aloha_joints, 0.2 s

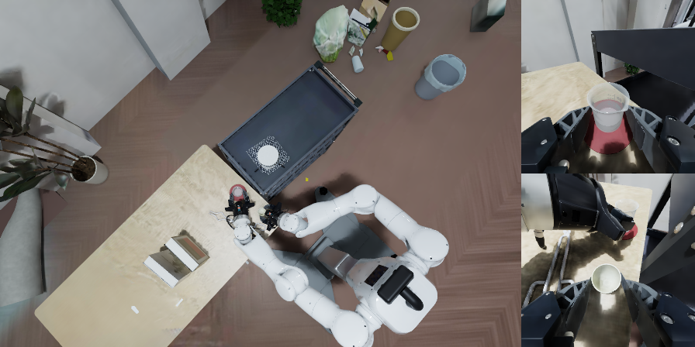R joints -29 -83 -4 -72 100 18 -49, 523 119 34, 61 23 -76, 36 -93 0, 40. L joints 39 -79 -58 -19 -18 -1 -32, 686 137 30, 73 -51 -47, -57 -82 0, 46. Camera 493 166 1544, 12 -12 -99, -71 -71 0
[0.688, -1.373, -1.011, -0.324, -0.320, -0.022, -0.565, 0.59, -0.507, -1.445, -0.071, -1.253, 1.744, 0.314, -0.857, 0.52]

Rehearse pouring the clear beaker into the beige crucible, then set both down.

[0.702, -1.367, -1.013, -0.354, -0.322, -0.008, -0.551, 0.90, -0.513, -1.444, -0.069, -1.251, 1.746, 0.308, -0.857, 0.82]
